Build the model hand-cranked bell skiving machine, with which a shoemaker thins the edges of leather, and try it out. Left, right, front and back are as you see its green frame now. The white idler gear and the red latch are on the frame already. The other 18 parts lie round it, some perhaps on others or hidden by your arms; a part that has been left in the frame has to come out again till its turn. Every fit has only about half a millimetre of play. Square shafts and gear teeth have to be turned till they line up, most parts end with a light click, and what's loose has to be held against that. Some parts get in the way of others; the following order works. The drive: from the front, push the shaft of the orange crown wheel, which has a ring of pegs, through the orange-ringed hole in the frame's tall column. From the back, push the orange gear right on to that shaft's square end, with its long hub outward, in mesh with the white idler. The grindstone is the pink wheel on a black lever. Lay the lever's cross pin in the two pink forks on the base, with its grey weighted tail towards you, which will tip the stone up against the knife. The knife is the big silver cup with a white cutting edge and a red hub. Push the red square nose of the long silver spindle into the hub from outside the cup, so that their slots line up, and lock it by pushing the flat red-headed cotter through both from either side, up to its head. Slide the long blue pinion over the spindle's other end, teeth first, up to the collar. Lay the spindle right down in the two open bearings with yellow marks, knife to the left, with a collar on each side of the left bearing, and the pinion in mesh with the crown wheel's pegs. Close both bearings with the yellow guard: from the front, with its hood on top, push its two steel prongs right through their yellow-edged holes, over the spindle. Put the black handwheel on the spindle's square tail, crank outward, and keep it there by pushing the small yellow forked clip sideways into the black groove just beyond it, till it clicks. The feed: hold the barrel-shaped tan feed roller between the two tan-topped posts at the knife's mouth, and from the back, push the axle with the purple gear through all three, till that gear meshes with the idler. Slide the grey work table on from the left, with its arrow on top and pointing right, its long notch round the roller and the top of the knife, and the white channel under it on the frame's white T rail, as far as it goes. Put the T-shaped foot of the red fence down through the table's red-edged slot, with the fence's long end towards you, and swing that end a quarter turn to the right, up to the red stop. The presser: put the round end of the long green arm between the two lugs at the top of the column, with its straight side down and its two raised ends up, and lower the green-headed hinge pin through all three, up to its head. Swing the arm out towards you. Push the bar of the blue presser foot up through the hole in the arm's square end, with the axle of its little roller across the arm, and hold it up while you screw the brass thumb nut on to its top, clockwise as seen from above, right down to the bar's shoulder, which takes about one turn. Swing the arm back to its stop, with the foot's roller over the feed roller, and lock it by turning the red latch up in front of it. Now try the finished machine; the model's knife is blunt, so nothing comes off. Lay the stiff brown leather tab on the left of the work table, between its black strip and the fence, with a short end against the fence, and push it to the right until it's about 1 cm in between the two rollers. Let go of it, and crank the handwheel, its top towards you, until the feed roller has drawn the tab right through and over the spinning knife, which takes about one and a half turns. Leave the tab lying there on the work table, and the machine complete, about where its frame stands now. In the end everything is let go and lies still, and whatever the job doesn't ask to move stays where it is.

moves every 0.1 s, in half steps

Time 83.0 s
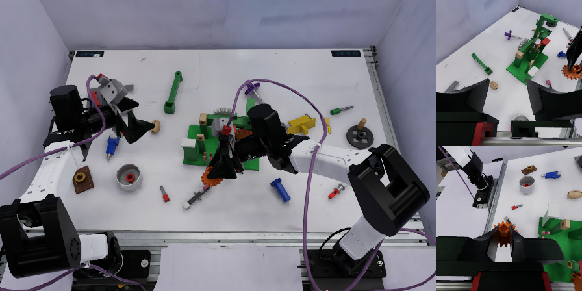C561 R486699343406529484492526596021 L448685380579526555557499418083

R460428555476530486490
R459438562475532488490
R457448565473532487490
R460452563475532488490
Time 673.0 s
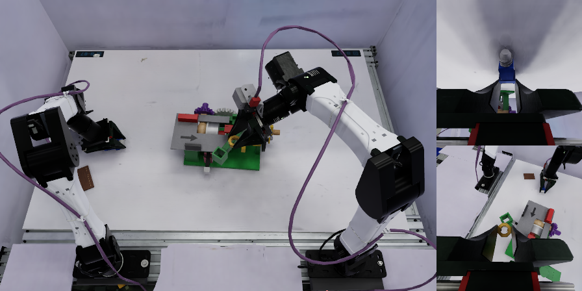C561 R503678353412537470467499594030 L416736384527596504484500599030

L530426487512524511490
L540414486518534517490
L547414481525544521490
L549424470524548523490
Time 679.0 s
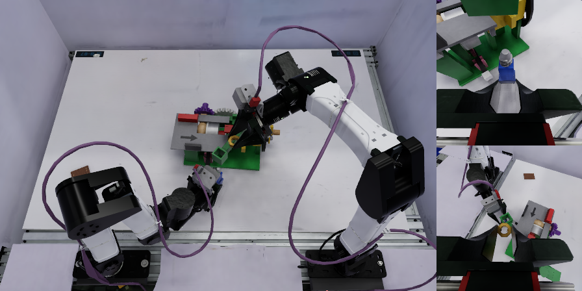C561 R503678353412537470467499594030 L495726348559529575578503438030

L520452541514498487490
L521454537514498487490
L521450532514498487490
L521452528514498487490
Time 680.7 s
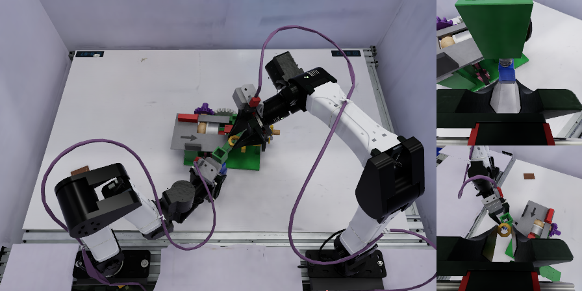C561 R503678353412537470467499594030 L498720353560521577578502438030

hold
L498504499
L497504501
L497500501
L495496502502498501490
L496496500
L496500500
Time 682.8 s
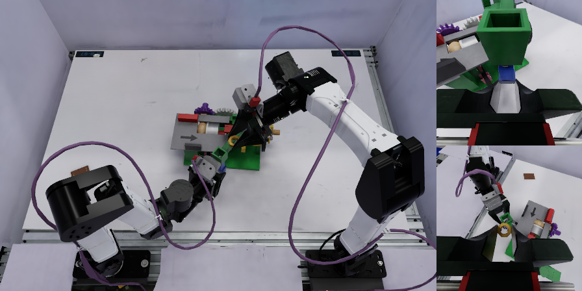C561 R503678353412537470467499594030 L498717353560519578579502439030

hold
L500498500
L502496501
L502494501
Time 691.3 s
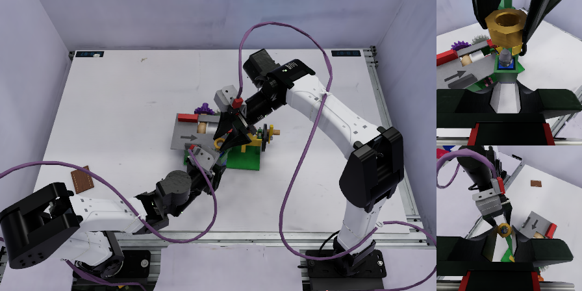C561 R494676349417538458454498589030 L498704353560520577579499439030

R493522501500494496490
R496520503
R497518501
R497516501
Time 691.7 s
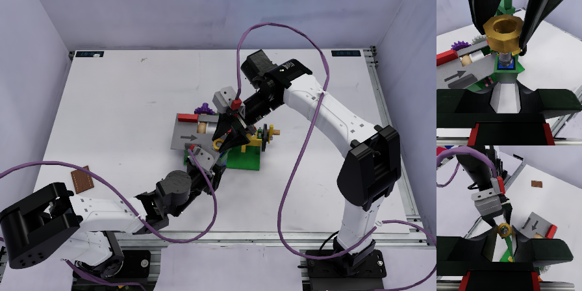C561 R493677349418538457453498588030 L498704353560520577579499439030

R499516502
R497516501
R497516501
R497516501
R499512502
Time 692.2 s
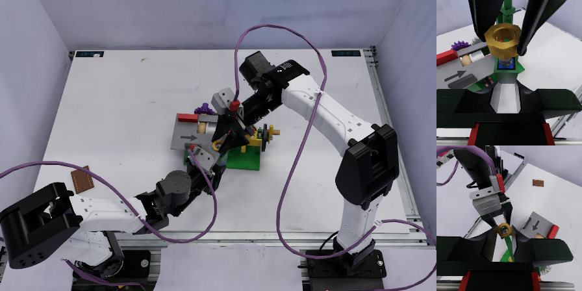C561 R493679349419538456452499588030 L498704353560520577579499439030

R501504503
hold
R501494503
R499496502
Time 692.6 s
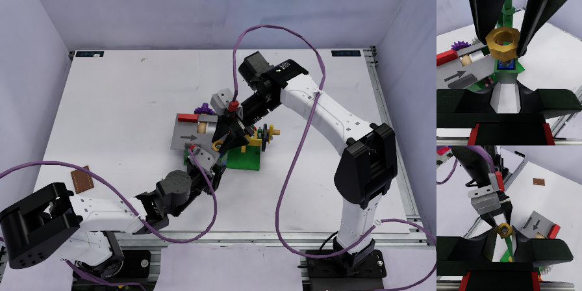C561 R493679349419539456452499588030 L498704353560520577579499439030

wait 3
R502502505499502502490
R504506509
R504506509
R502504505
R502504505
R502504505
R502504505
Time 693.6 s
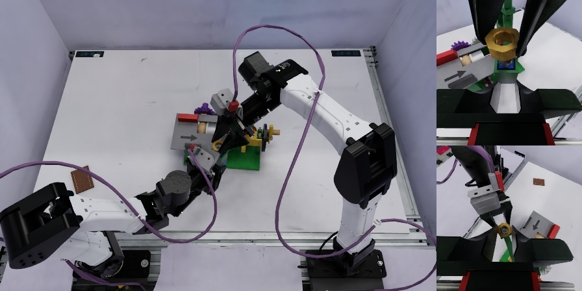C561 R493679350419539456452499588030 L498704353560520577579499439030

R502504505
R501504503
R502504501498500503490
R501506498
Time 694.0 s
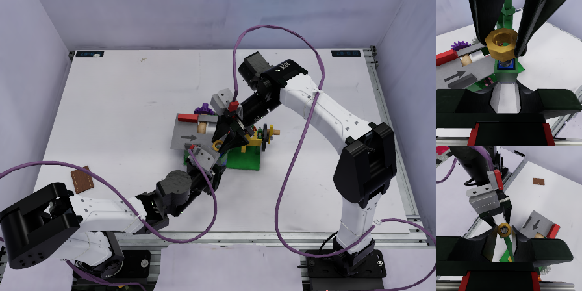C561 R493680350419539456452499588030 L498704353560520577579499439030

R500508496
R500510496
R500508496
R499504497
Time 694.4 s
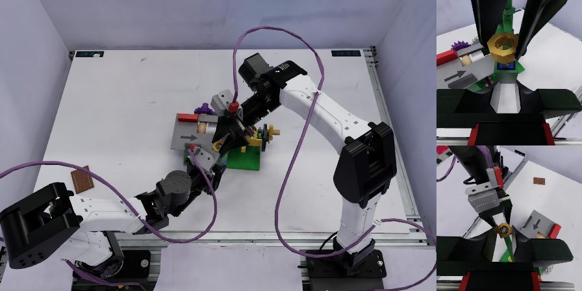C561 R493681350419539456452499588030 L498704353560520577579499439030

R499504497
R499504497
R500506496
R500504496
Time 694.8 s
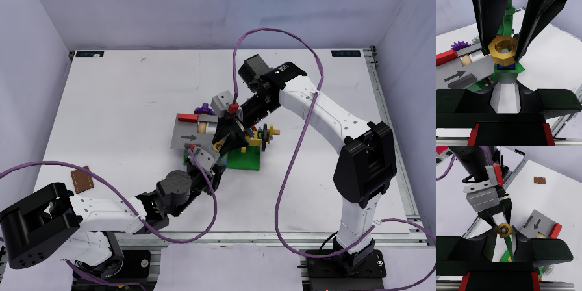C561 R493682350419539456452500588030 L498704353560520577579499439030

R499500497
hold
R500498500
hold
R500498500
R500498500
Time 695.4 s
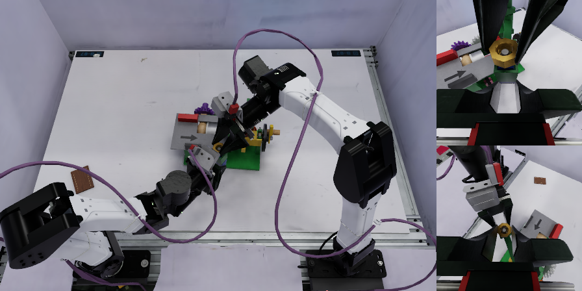C561 R493682350419539456452500588030 L498704353560520577579499439030

R500500500
hold
R500498500
R500498500
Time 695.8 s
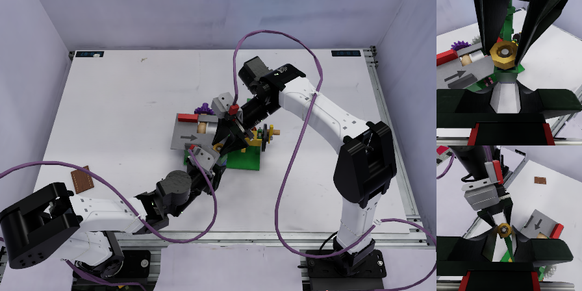C561 R493683350419538456452500588030 L498704353560520577579499439030

R500500500
R500502500
R500502500
R500502500
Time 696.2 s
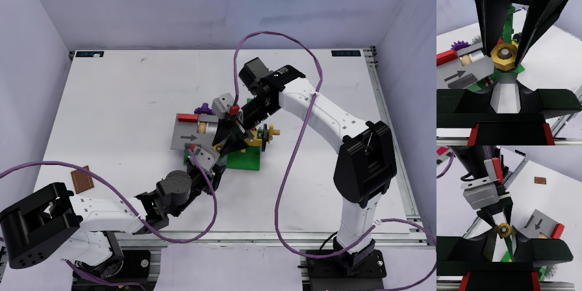C561 R493684350419538455452500588030 L498704353560520577579499439030

R500502500
hold
hold
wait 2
R500502500502504501490
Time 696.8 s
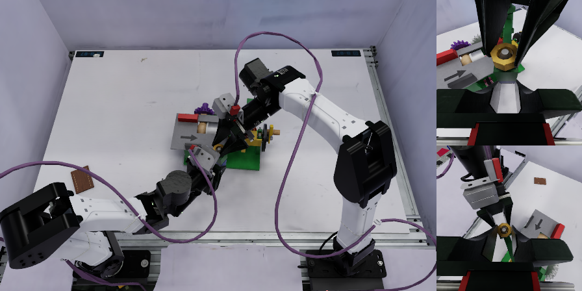C561 R493684350418537455452500588030 L498704353560521577579499439030

R499502497503506499490
R497502498503516499490
R496500500499524497490
R496502503497530496490
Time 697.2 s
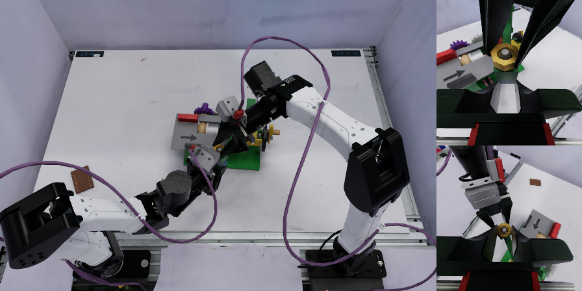C561 R493684349415535462457495590030 L498704352561521577578499438030

R496502507495534493490
R495502509493536492490 L498498503
R494502510491538491490 L498498503
R494502510491540491490
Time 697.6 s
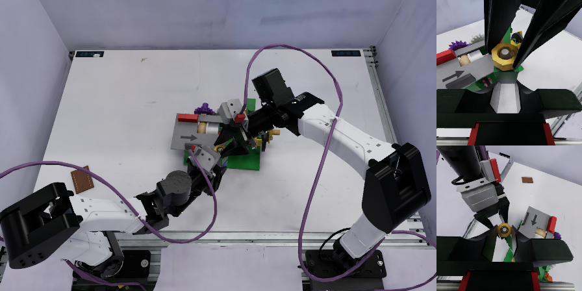C561 R494684349410535474470493595030 L498704352561520576578499438030

R494502510491540492490
R493502512491542492490
R493502512490542494490
R493502512491542495490
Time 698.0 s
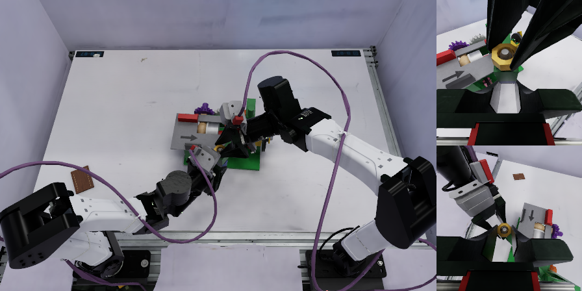C561 R494684350407535488485494599030 L499704352561520576578499437030

R493500512491542495490
R493500512493542496490
R496500511493542496490
R496502511494542499490
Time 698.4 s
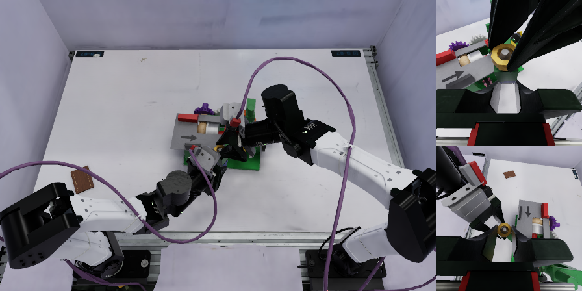C561 R494684350407536503501494600030 L499704352561520576578499437030

R496502511494542499490
R496502511491540500490
R496502511491538500490
R497502510491528500490
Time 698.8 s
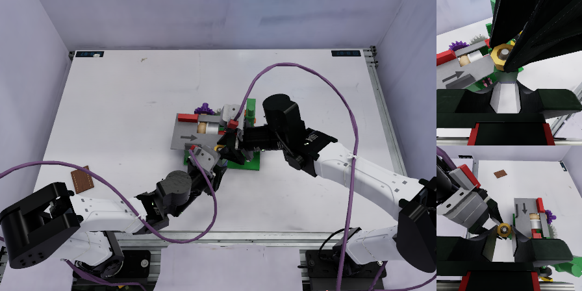C561 R493684351408536517516495599030 L499704352561520576578499438030

R497500510494520499490
R496502507494514499490
R496502507496512500490
R496502507496510500490
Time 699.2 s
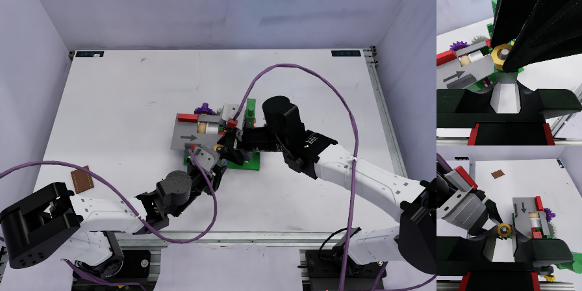C561 R493684351409536520520496598030 L498704352561520577579499438030

R497502505497510498490
R497502505497508498490
R498502503
hold
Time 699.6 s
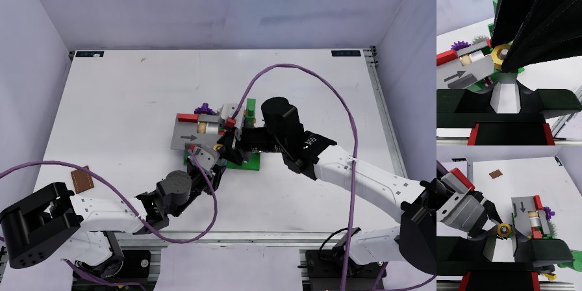C561 R493684351409536522523497597030 L498704353560520577579499439030

L502500497
L502500497
L502500497500502500523
L501500498500502500523
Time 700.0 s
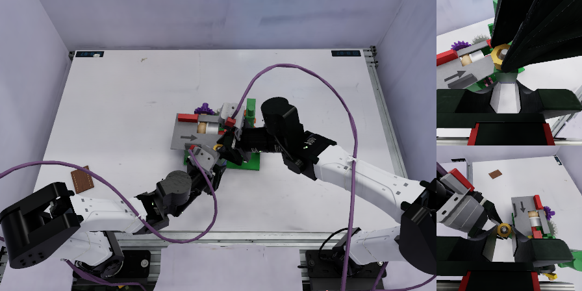C561 R493684351410537523524498597030 L498703353560519578579499439040

L501500498500500500522
R498496503 L497510498
R498492503 L495520493495500509500
R498490503 L491524488493500508500
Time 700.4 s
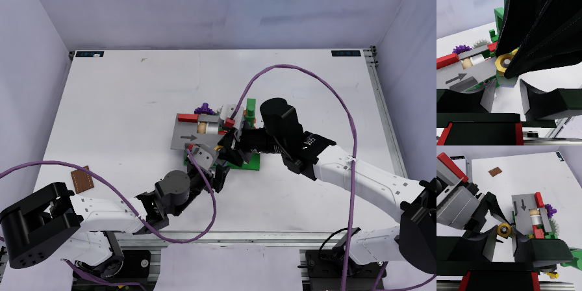C561 R493685351410538523524498597030 L499702353561516578579498439052

R498490503 L491524488492500509500
R498490503 L491524488492500509500
R496490503 L491526488492500509500
R496490503 L492528489493500508500
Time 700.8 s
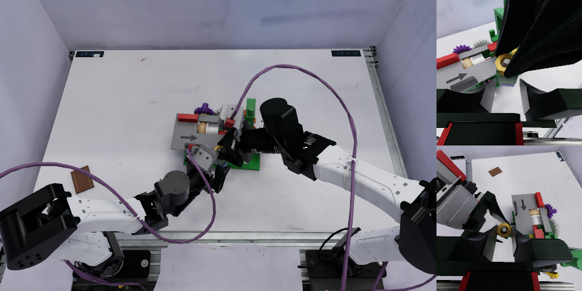C561 R493685351410538523524498597030 L499701353561517578579498439052

R495490502 L492528489493500508500
R496490503 L492526489493500508500
R496490500 L485516485493500508500
R497492501 L479504481496498507500
